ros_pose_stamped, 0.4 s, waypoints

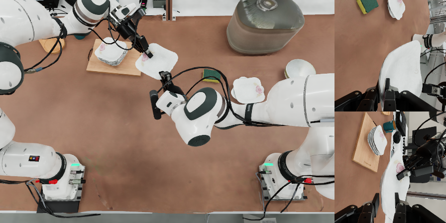R 340 35 312, 86 34 -38, 38 8 92, 30. L 464 96 290, -50 -63 -60, -43 -42 80, 10. Camera -92 7 1032, 36 1 -93, 0 -100 -1
right_pose: {position: {x: 0.3403, y: 0.0345, z: 0.3118}, orientation: {x: 0.491, y: 0.669, z: 0.470, w: 0.299}}
right_gripper: {position: 0.0303}
left_pose: {position: {x: 0.4635, y: 0.0955, z: 0.2904}, orientation: {x: 0.832, y: -0.325, z: -0.133, w: 0.430}}
left_gripper: {position: 0.0103}

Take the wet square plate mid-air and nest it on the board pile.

right_pose: {position: {x: 0.3306, y: 0.0333, z: 0.3119}, orientation: {x: 0.491, y: 0.675, z: 0.465, w: 0.296}}
right_gripper: {position: 0.0300}
left_pose: {position: {x: 0.4636, y: 0.0921, z: 0.2940}, orientation: {x: 0.832, y: -0.325, z: -0.131, w: 0.430}}
left_gripper: {position: 0.0000}
